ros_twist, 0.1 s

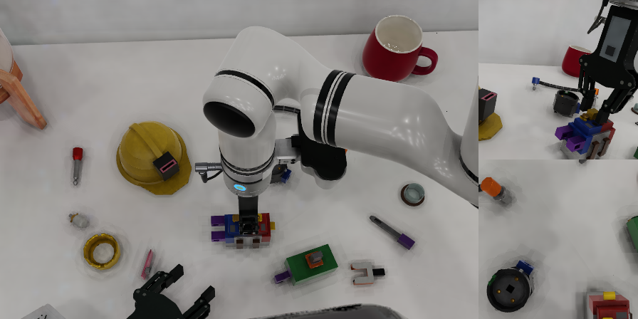R 342 -20 72, 0 -1 -100, -100 9 0, 24. L 256 69 58, 62 -71 -34, -66 -70 26, 52. Camera 98 21 775, 43 -5 -90, -12 -99 0

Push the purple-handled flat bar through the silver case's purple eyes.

right_twist: {linear: {x: -0.003, y: 0.001, z: 0.000}, angular: {x: 0.00, y: 0.00, z: 0.00}}
right_gripper: {position: 0.027}
left_twist: {linear: {x: 0.000, y: 0.000, z: 0.000}, angular: {x: 0.00, y: 0.00, z: 0.00}}
left_gripper: {position: 0.052}
